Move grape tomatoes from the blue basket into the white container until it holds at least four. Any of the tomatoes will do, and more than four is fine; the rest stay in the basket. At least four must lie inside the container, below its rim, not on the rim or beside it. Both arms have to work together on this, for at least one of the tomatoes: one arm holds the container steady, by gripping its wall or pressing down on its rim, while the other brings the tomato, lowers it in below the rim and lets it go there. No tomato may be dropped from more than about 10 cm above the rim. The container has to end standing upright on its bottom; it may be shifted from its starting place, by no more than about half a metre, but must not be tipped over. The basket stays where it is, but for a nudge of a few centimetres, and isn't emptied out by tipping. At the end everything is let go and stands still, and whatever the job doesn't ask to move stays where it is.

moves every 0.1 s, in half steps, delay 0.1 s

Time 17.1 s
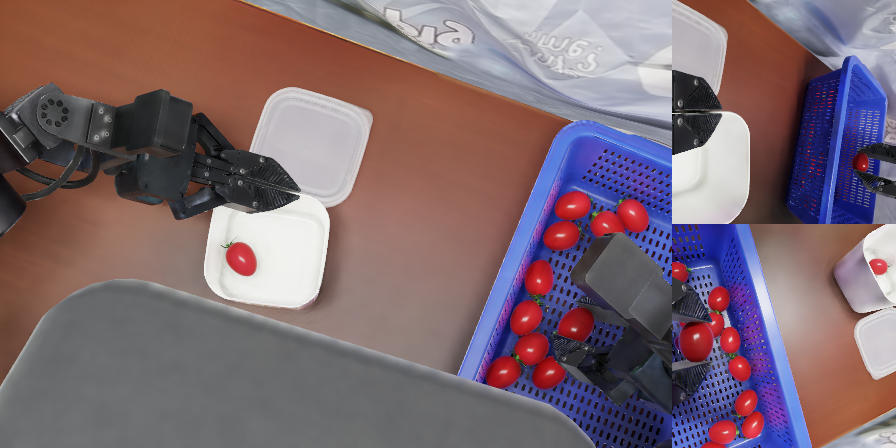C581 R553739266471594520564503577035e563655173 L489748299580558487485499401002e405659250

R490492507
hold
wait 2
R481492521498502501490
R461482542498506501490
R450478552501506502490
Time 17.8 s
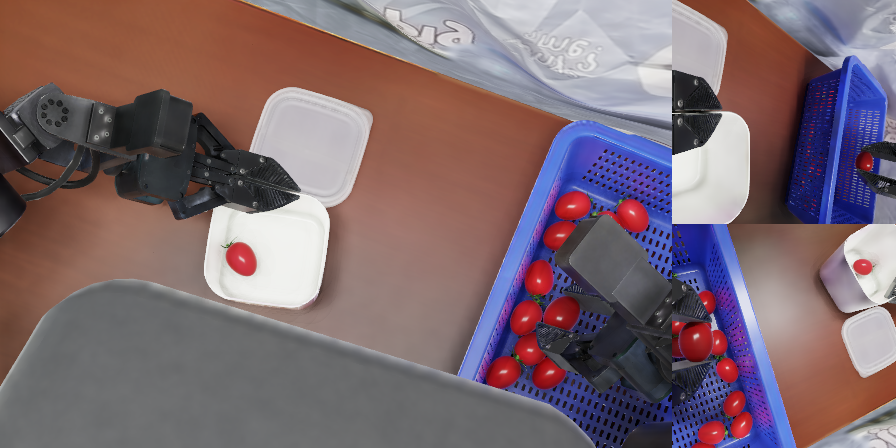C581 R549736269472594520566504575035e560657175 L489748299580558487485499401002e405659250

R443482547502508504490
R437486540502510504490
R430488539500510504490
R449492528499506503490
R446496522499508503490e487508527
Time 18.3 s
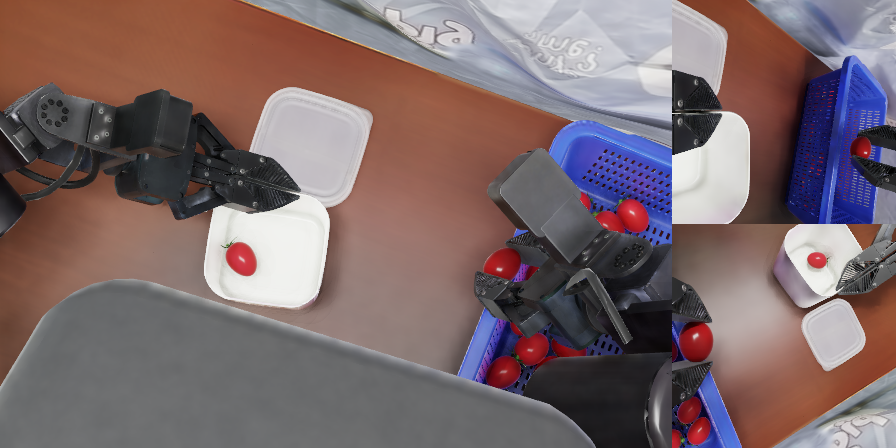C581 R535732279472593522572506569035e552662184 L489748299580558487485499401002e405659250

R438502520499512503490e482508527
R423502521500510504490
R445500514499506503490
R446504509499508503490
R437510509501510502490e470504515
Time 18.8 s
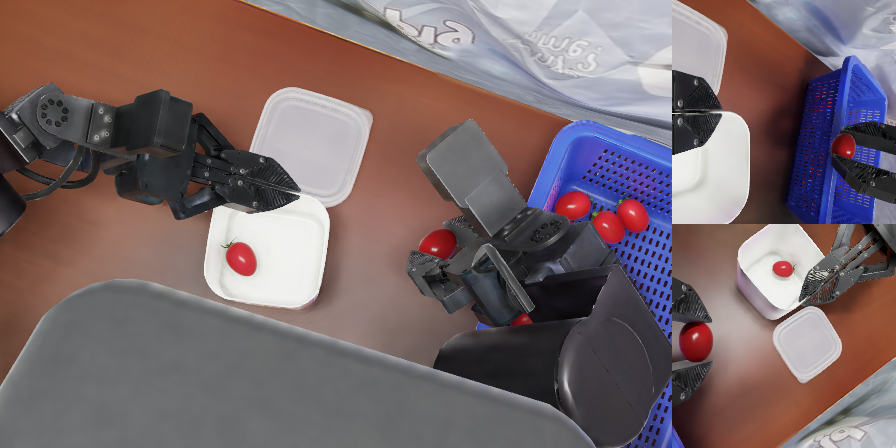C581 R522733283471593523577508563035e546663190 L489748299580558487485499401002e405659250

R420512504500510504490e463502516
R445508503499506503490
R445506505497508504490
R436512503496512502490
R420514502498512505490
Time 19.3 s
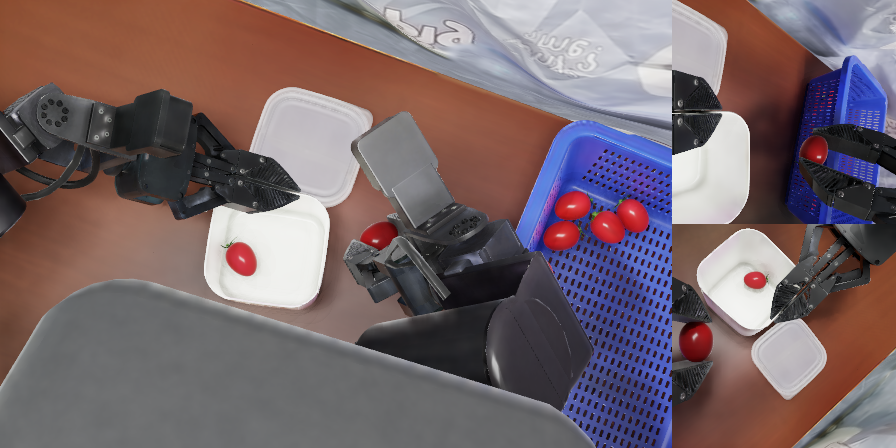C581 R507735286473593526583509555035e536664194 L489748299580558487485499401002e405659250

R443512497499508503490e487500509
R453516501498508501490
R444520508499510503490
R436524507499510503490
R459516507500506500490
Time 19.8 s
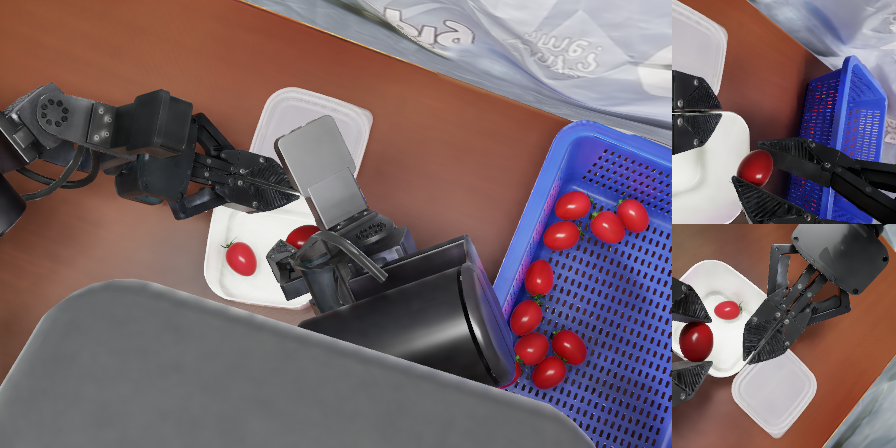C581 R490740286472592527588513546035e532664198 L489748299580558487485499401002e405659250

R470528508500508500490
R462544508500512500490
R470540504498510501490
R485538505
R489542505
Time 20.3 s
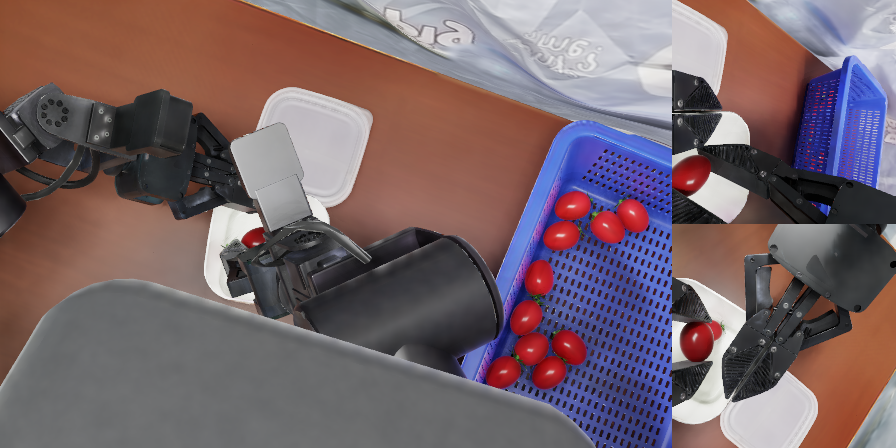C581 R480748287473592528591515539035e534664203 L489748299580558487485499401002e405659250

R496528500499500498514
R500508500499500498509
R500498504502500499506
hold
hold
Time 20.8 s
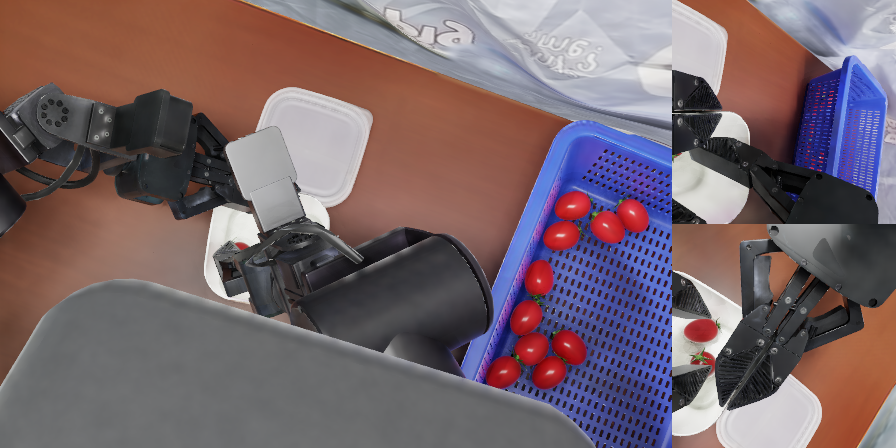C581 R479753287474592528591514539043e534664205 L489748299580558487485499401002e405659250

hold
R511480490
R520458481
R529440472
R531430469e537500470
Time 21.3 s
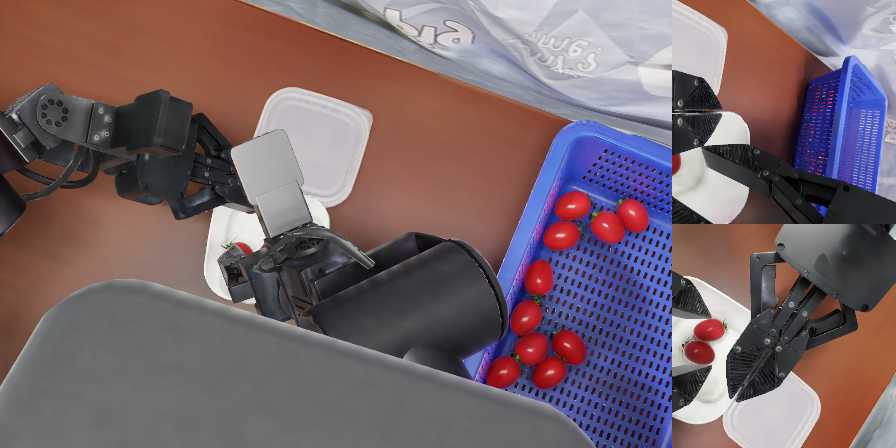C581 R481748286474592529591514539043e536664203 L489748299580558487485499401002e405659250

R533426468e538500472
R542428472
R523458484
R506488495
R503502496
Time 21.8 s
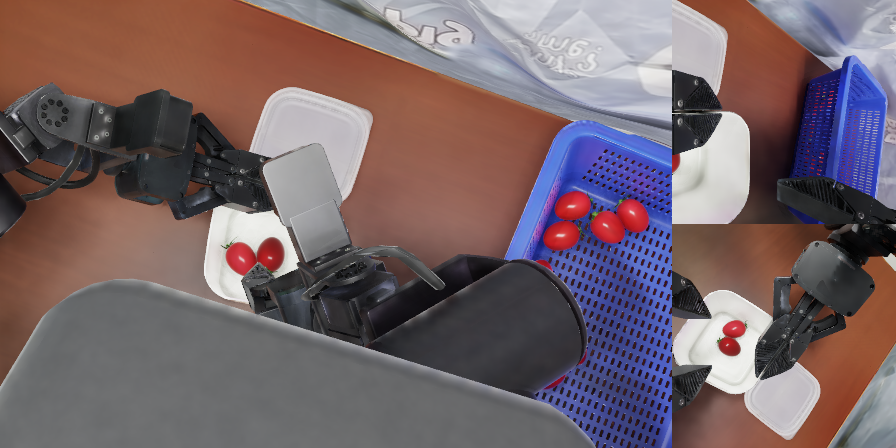C581 R488732279474592529591514539043e542664196 L489748299580558487485499401002e405659250

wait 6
R501500502501502502500e502500499
R505498511504506503500e505500493
R514498524508516503500e508498485
R522496531511524504500e511498477
R538498532512532505500e513496469
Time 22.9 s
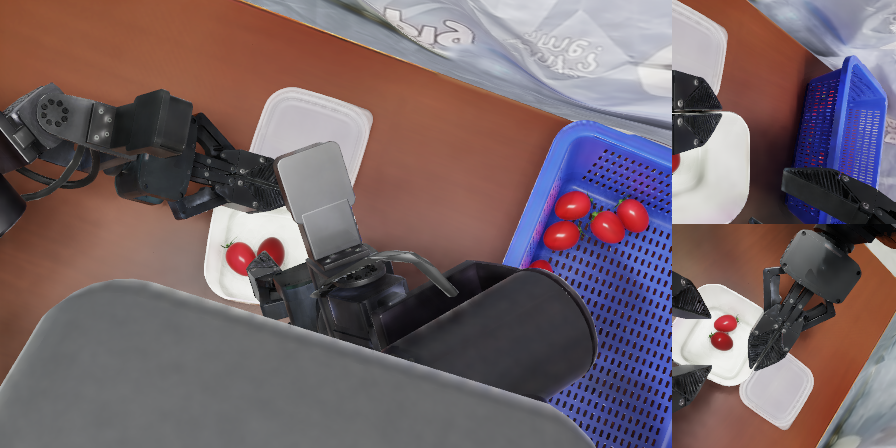C581 R489731281474591533593514535043e543664195 L489748299580558487485499401002e405659250

R557498534512542505500e517494462
R580500530509550504500e520492459
R600504521506558504500e521490458
R623508508501564502500e522488455
R636514486494568501500e521486456
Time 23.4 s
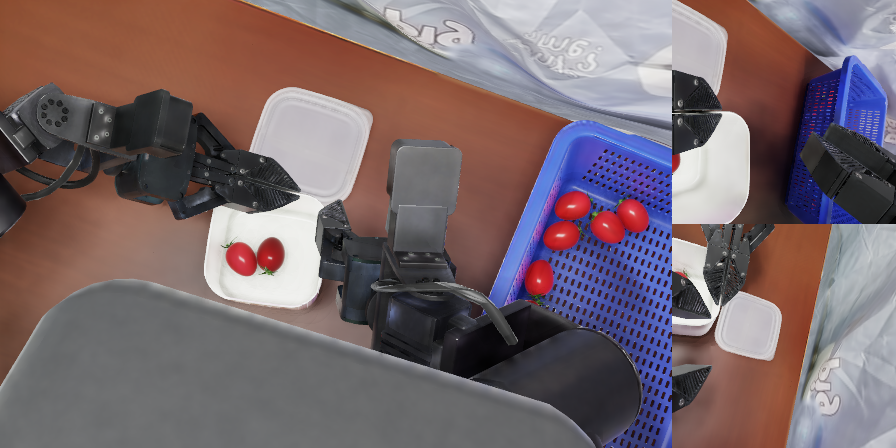C581 R509730291490585551598517491043e548662184 L489748299580558487485499401002e405659250

R647518467491570500500e521484456
R647522445486570498500e523484457
R641526425481568498500e522482460
R624524418479562499500e518484464
R605522414479554499500e516484470
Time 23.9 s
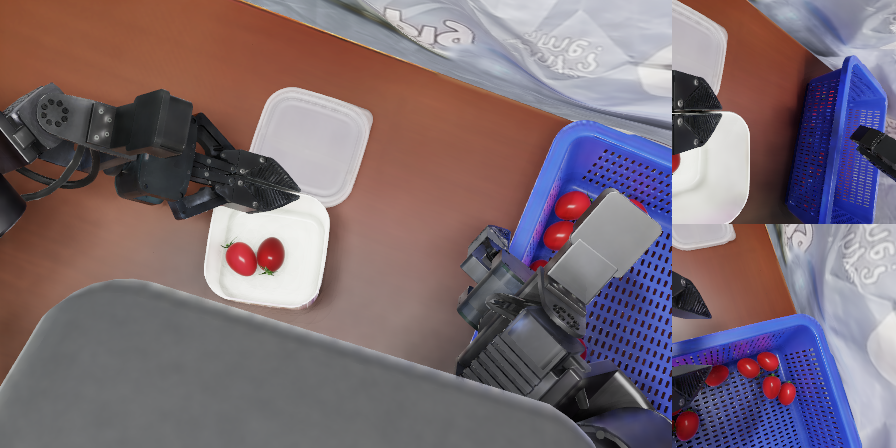C581 R544734279520591538574511434043e553658174 L489748299580558487485499401002e405659250

R581516421482544500500e514486475
R557512436485532501500e511490481
R534508461491520500500e505494488
R514504484496508500500e502498495
R502502495
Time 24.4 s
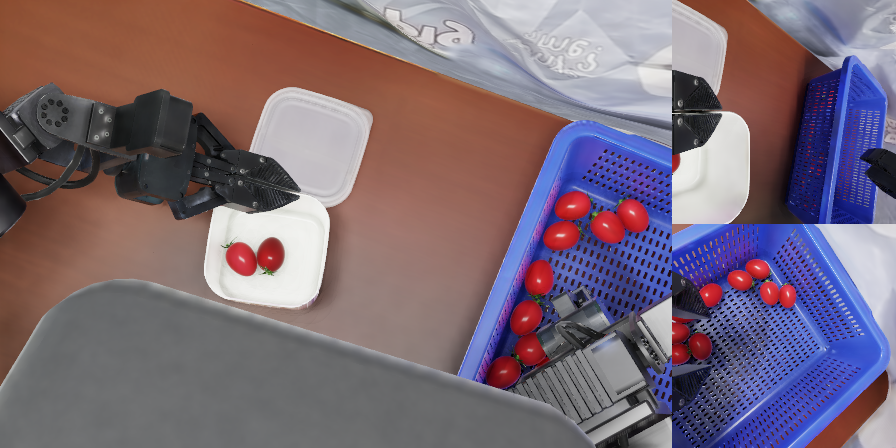C581 R560737264528594519551502414043e555656170 L489748299580558487485499401002e405659250

hold
hold
hold
R500530500500514500505
R499560498500526500505
R492548497500518500500
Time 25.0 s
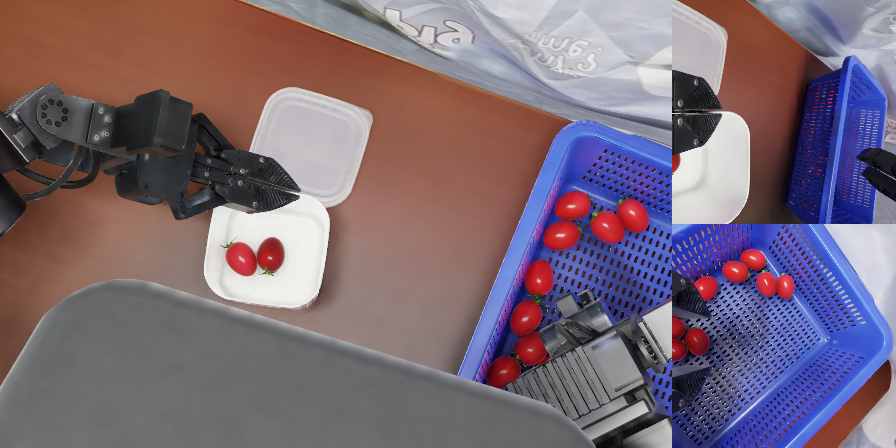C581 R561741264530594516545501411045e553657171 L489748299580558487485499401002e405659250

R493548499500516500500
R497560504500518500500
R494558501498516501500e491512531
R496556502500508500500e510510529
R500564504
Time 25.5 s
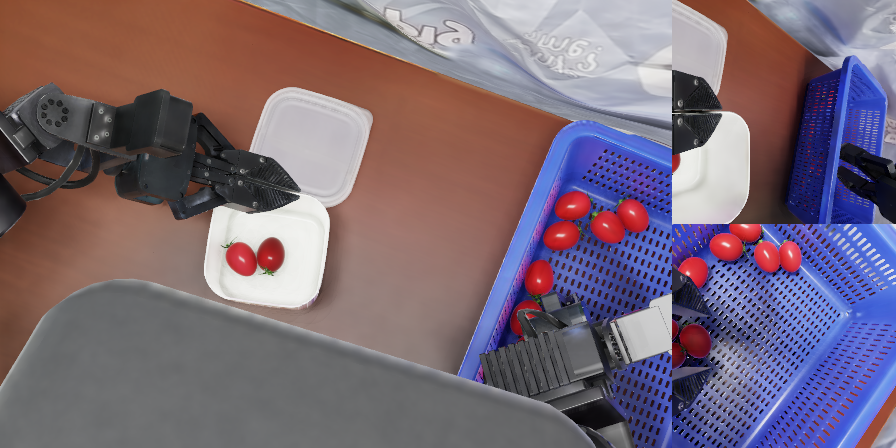C581 R560755263532594511531500405047e546660176 L489748299580558487485499401002e405659250

R501556502
R497538504
R498516505502500499471e512502514
R497504504500500500471e515500508
R502500504500498500478
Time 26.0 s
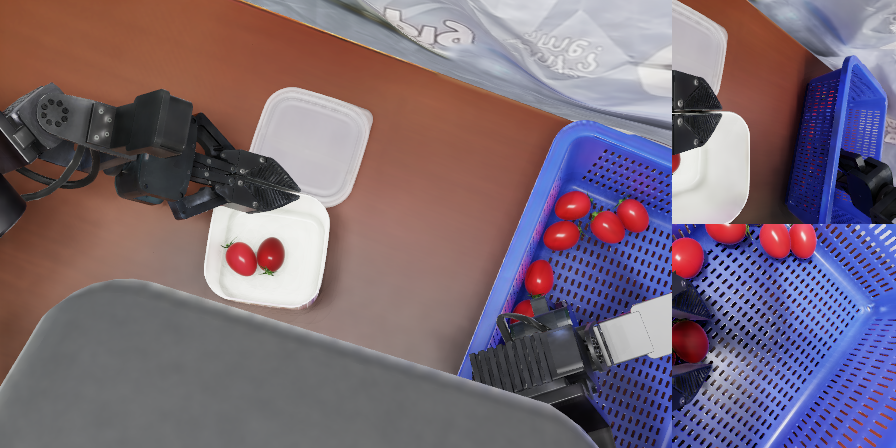C581 R560765263532594511531501405038e547662181 L489748299580558487485499401002e405659250

R502500504500500500484
R501500502500500500484
R501500502502500499484
R488456499502492499490
R476412496501484502490
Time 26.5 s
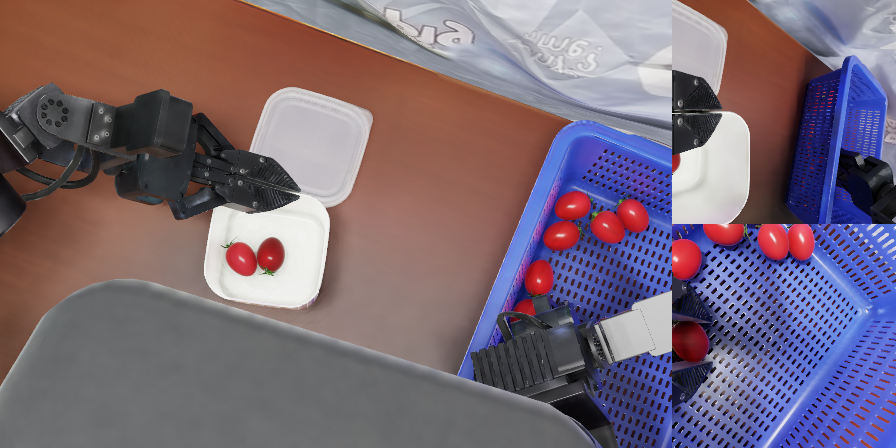C581 R560764263532594511532500405036e549661180 L489748299580558487485499401002e405659250

R467394496504470503490
R467394496505462502490
R462404496504464503490
R456414502504466503490
R471452501504480503490
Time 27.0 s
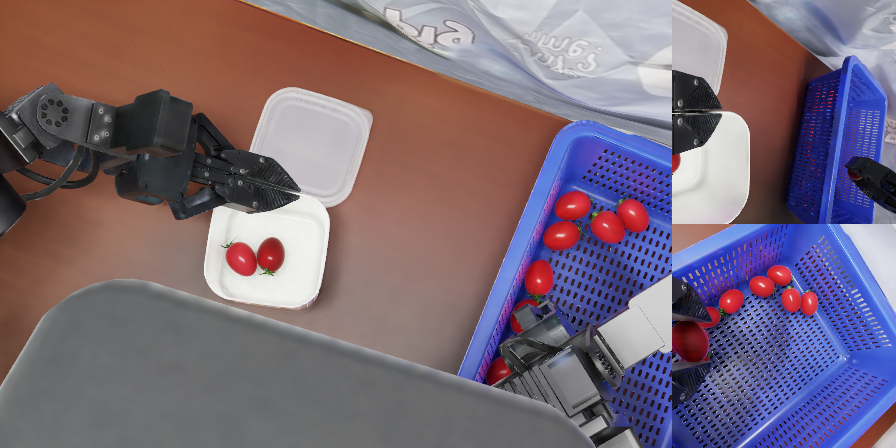C581 R552739263526594521556503417036e560655170 L489748299580558487485499401002e405659250

R491486500501494502490
R498502496
hold
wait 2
R474496511500494500490
R445490521500488500490
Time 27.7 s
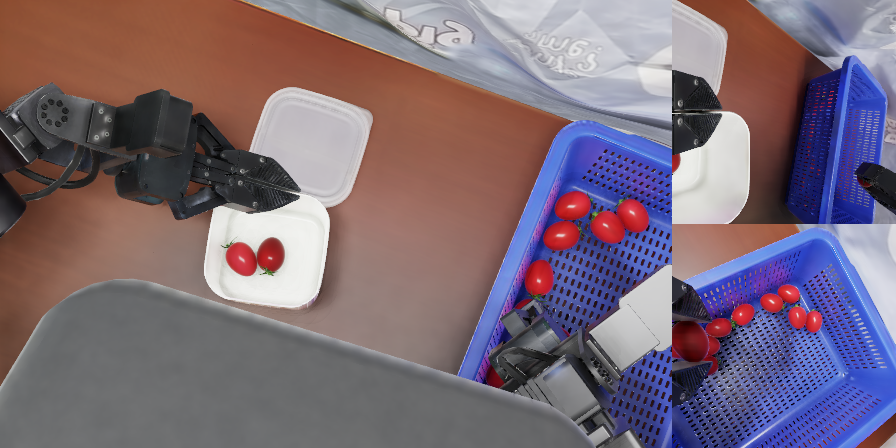C581 R549735263524594523561504421036e562654169 L489748299580558487485499401002e405659250

R444490521503488501490
R444492521504484503490
R436492523504476503490
R436492525504476503490
R436494525504476503490e481514521
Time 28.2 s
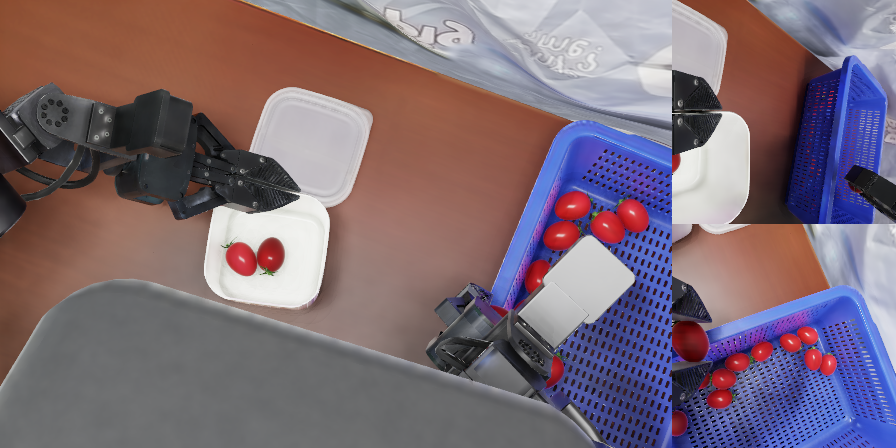C581 R534733268519594528572506431036e559657174 L489748299580558487485499401002e405659250

R431496528504474503490e477516525
R436496523502476504490
R436496525502476504490
R431498528504474503490
R435500526504476503490
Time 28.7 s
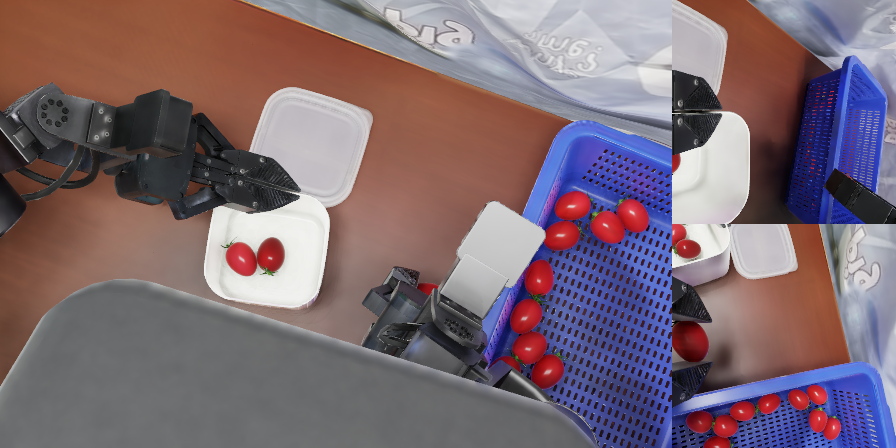C581 R520733273511594532584508447036e556659179 L489748299580558487485499401002e405659250

R438502524503476501490
R433504527503474501490
R436502525504476503490
R439508526504476503490
R436516525503474501490
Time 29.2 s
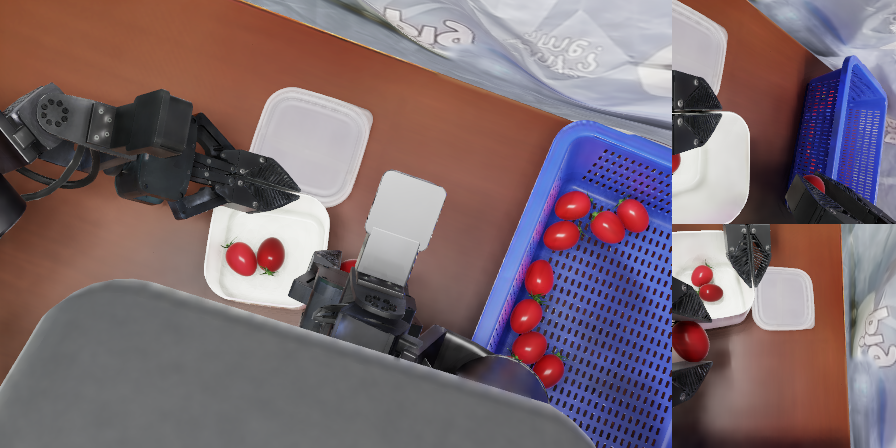C581 R503734279501593536595511469036e553662190 L489748299580558487485499401002e405659250

R440516523503476501490
R445524523504476503490
R445536523504474503490
R453534519501476502490e502500557
R457540517501476502490e506498557
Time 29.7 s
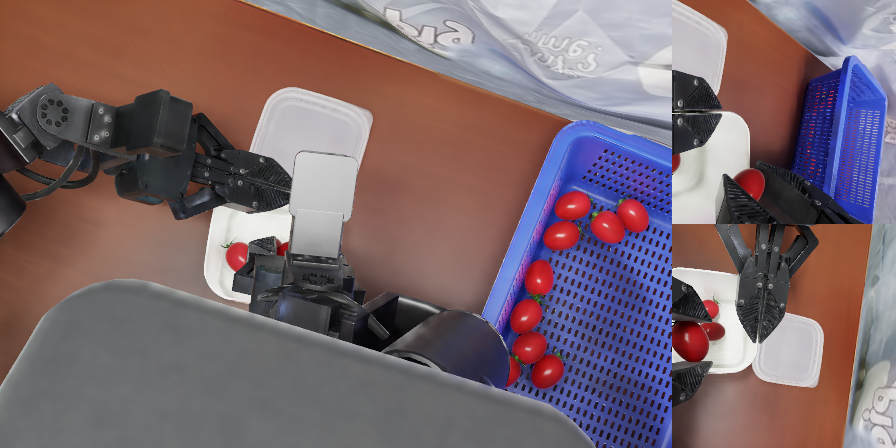C581 R488741284491592537599513491036e550664200 L489748299580558487485499401002e405659250

R463552521504474500490
R473550513502482499490
R481542507500494500490
R487522506502498499514
R494508501500500500509
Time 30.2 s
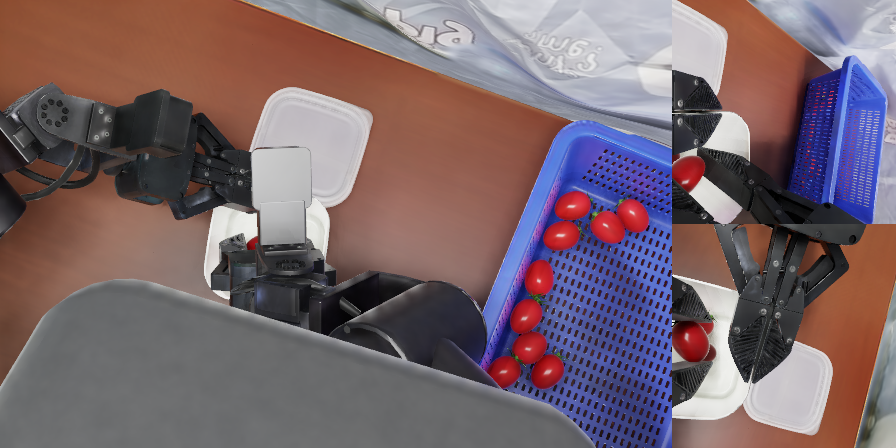C581 R481752287485592536599514505036e549663210 L489748299580558487485499401002e405659250

R496498502501500502506
hold
hold
hold
R503476492
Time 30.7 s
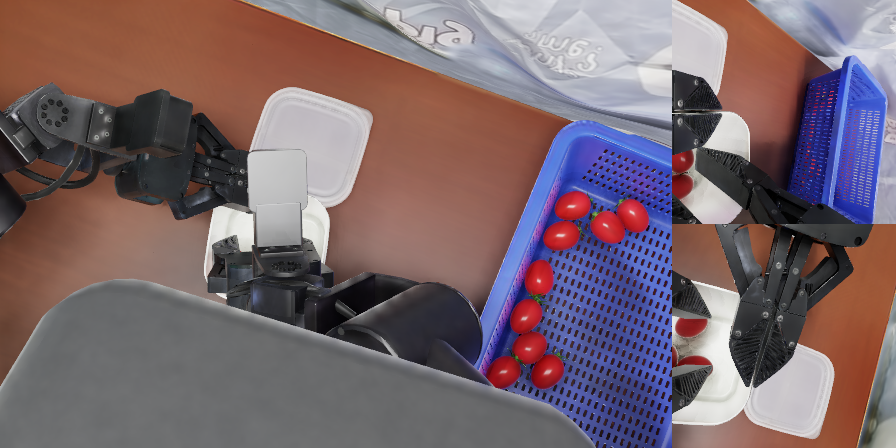C581 R480753287485592537599514506044e550663210 L489748299580558487485499401002e405659250

R506454481
R519436475e545494482
R533426472e555490479
R551426481
R560430486
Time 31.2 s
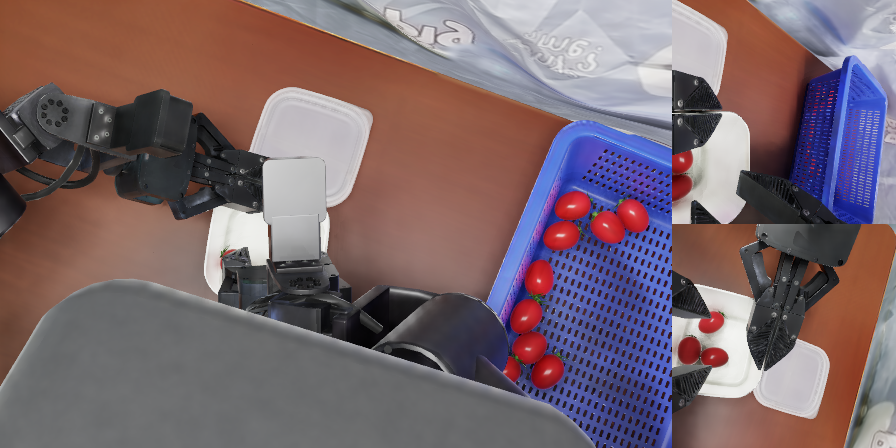C581 R484741282485592536599514505044e557662206 L489748299580558487485499401002e405659250

R540462491
R515488499
hold
hold
hold
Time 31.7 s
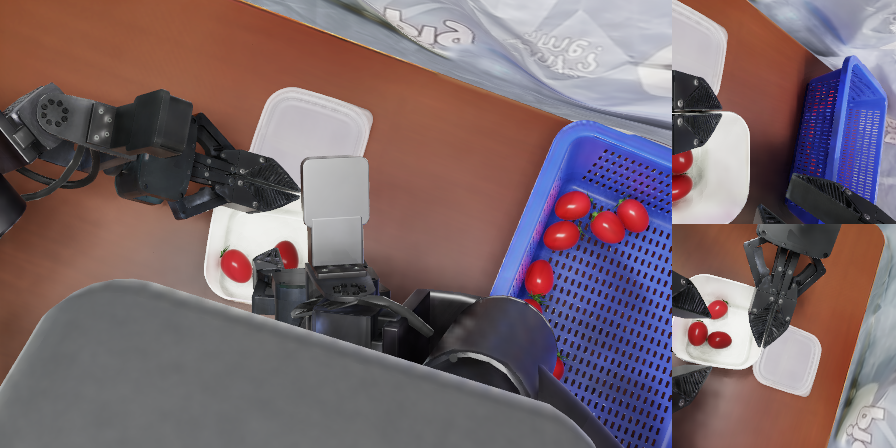C581 R492732280485592537599514506044e564660203 L489748299580558487485499401002e405659250

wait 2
Re499500498
R501500506503500501500e500500496
R502498513506498504500e501500488
R504496516510498506500e503500483
R512498519512498505500e504498476
R514498520513496507500e504498471
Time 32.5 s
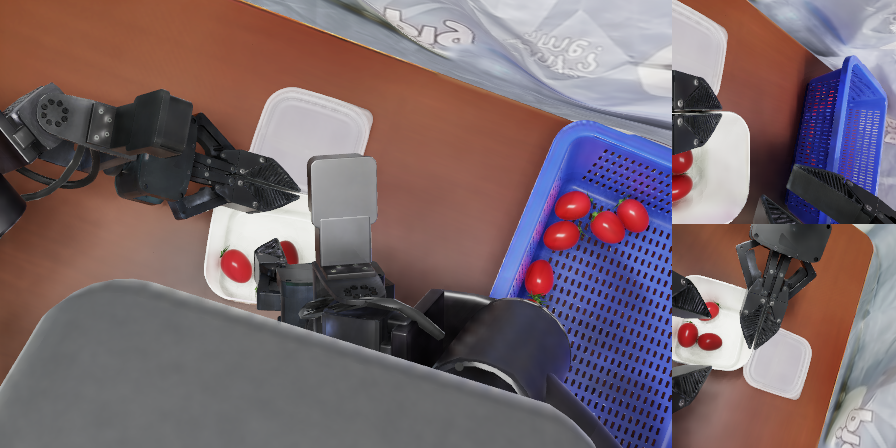C581 R492731283482589542598516508044e564660200 L489748299580558487485499401002e405659250

R519496520513494507500e504498469
R527496518514494506500e506496463
R530496516515492504500e507494461
R538500510514490502500e506492459
R544500503513486500500e507492456
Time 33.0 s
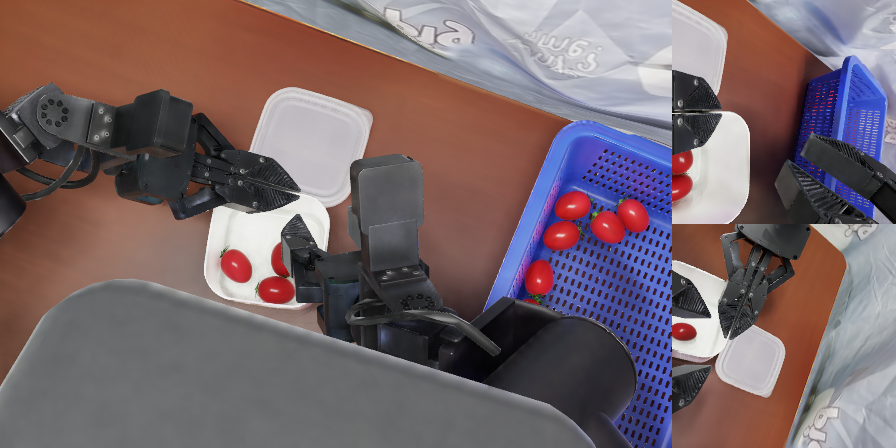C581 R497730289474581552596520518044e565659192 L489748299580558487485499401002e405659250

R553504494510486497500e508488453
R556506487507484496500e508488453
R564508479506482495500e507486452
R570510470503482492500e509482451
R573512459499482489500e508482453
